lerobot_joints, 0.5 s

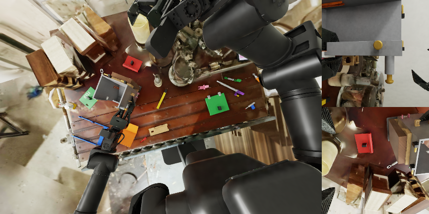R joints -81 -12 60 -85 17 18 76, 560 142 308, 31 53 -79, 57 57 60, 95. L joints 70 67 26 -119 51 -29 -11, 376 285 134, 80 -58 -16, -59 -81 -1, 8. Camera 288 136 700, 1 1 -100, -25 -97 -1
{"right_j1.pos": -81.1, "right_j2.pos": -11.5, "right_j3.pos": 59.9, "right_j4.pos": -85.4, "right_j5.pos": 16.9, "right_j6.pos": 17.8, "right_j7.pos": 76.0, "right_grip.pos": 100, "left_j1.pos": 70.2, "left_j2.pos": 66.7, "left_j3.pos": 26.2, "left_j4.pos": -119.3, "left_j5.pos": 50.6, "left_j6.pos": -29.2, "left_j7.pos": -11.3, "left_grip.pos": 9}

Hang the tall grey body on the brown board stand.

{"right_j1.pos": -81.1, "right_j2.pos": -11.5, "right_j3.pos": 59.9, "right_j4.pos": -85.4, "right_j5.pos": 16.9, "right_j6.pos": 17.8, "right_j7.pos": 76.0, "right_grip.pos": 100, "left_j1.pos": 67.9, "left_j2.pos": 67.9, "left_j3.pos": 22.4, "left_j4.pos": -117.3, "left_j5.pos": 50.1, "left_j6.pos": -30.8, "left_j7.pos": -10.4, "left_grip.pos": 0}
